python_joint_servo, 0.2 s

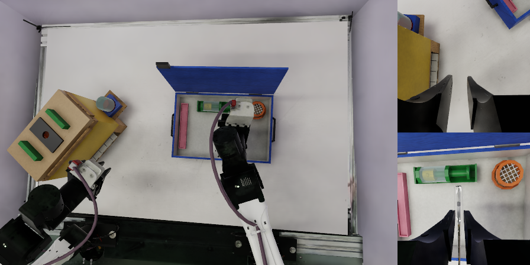R joints 22 87 67 -25 11 22, 388 -181 146, 71 7 -70, -4 -99 -14, 12. L joints -32 60 60 -41 -2 8, 257 159 223, 66 -36 -66, -58 -80 -14, 21. Camera 327 -194 896, 5 13 -99, 4 -99 -13
right.servo_j([0.381, 1.521, 1.167, -0.429, 0.189, 0.382])
right.gripper.move(0.012)
left.servo_j([-0.566, 1.052, 1.049, -0.715, -0.031, 0.144])
left.gripper.move(0.021)

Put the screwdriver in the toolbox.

right.servo_j([0.468, 1.615, 1.214, -0.387, 0.260, 0.482])
right.gripper.move(0.000)
